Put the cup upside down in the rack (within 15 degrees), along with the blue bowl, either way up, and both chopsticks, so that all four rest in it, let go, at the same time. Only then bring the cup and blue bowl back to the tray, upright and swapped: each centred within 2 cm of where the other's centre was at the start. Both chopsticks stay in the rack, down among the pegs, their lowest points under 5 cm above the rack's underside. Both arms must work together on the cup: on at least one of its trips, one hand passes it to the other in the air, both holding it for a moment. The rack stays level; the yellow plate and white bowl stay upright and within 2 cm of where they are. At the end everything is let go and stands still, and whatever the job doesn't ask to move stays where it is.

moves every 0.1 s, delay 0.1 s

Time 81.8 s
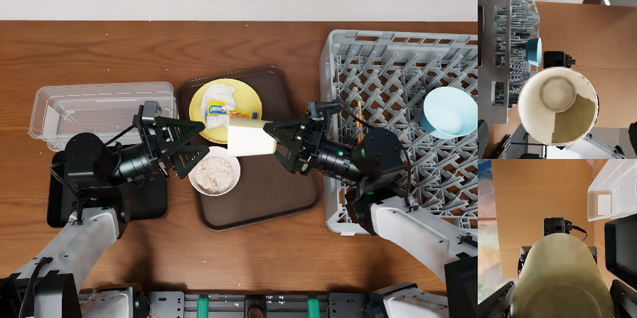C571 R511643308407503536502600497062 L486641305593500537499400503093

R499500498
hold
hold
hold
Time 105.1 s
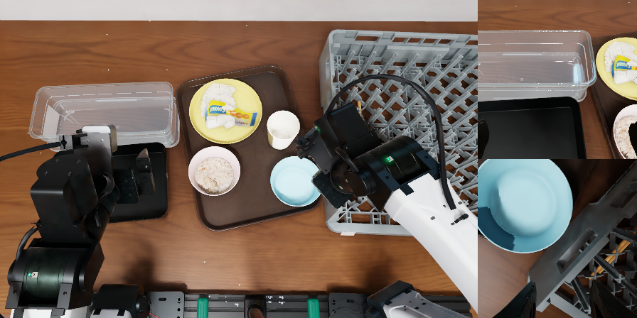C571 R550662294501596528575480563035 L449644298499558581600499502093

R534455505503492503500
R528461505504492503500
R517470503503492503500
R510476501503493503500
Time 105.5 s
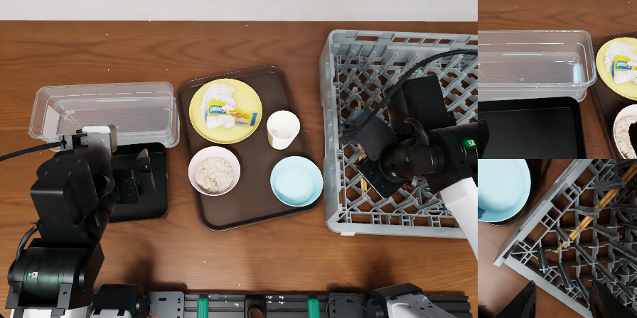C571 R564651295500596528574481564035 L449644298499558581600499502093

R501482501503494503500
R497487500503496503500
R495489500502497503500
R495490500502498503500
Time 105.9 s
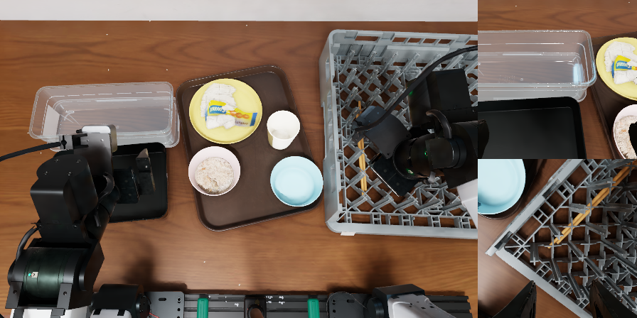C571 R566648296499596529572481567035 L449644298499558581600499502093

R496490500502499502500
R496490500502499502500
R497492500
R497494500
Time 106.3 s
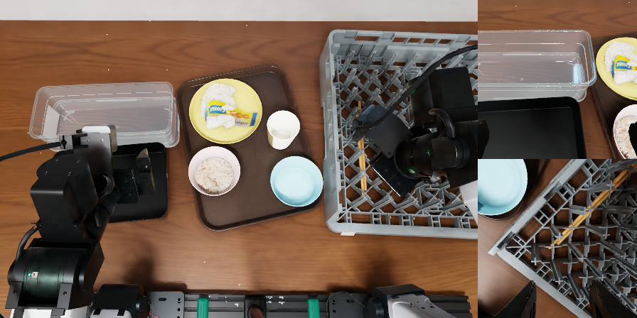C571 R566647296497596529571481567035 L449644298499558581600499502093

R498496500
R499498500
hold
hold
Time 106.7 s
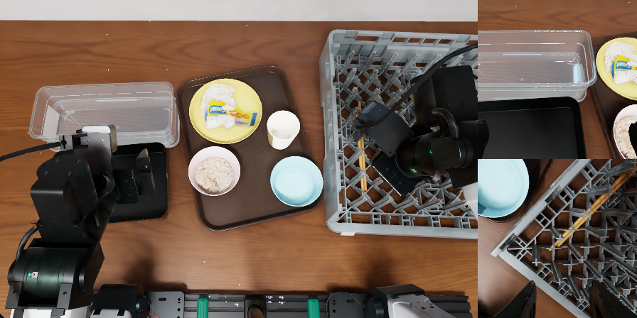C571 R565645296496595530571482567035 L449644298499558581600499502093

hold
hold
hold
hold
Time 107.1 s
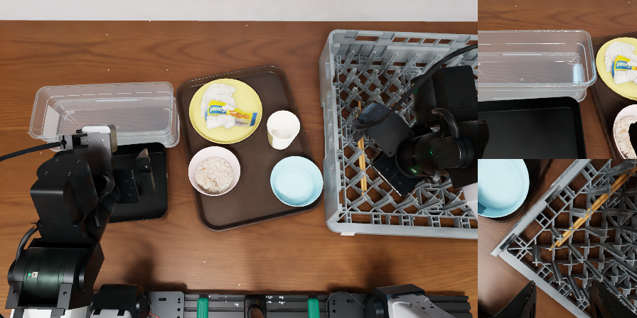C571 R565645296496595530571482568035 L449644298499558581600499502093

hold
hold
hold
hold
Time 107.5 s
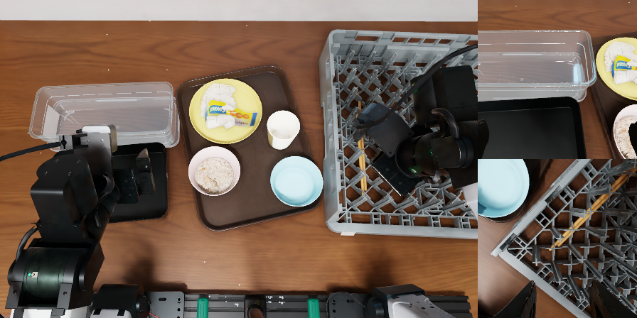C571 R565645296496595530571482568035 L449644298499558581600499502093

hold
hold
hold
hold
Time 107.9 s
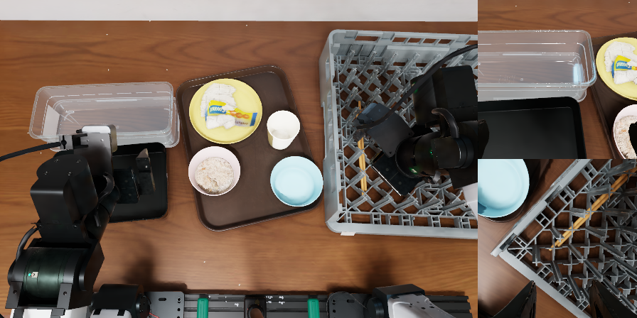C571 R565645296496595530571482568035 L449644298499558581600499502093

done
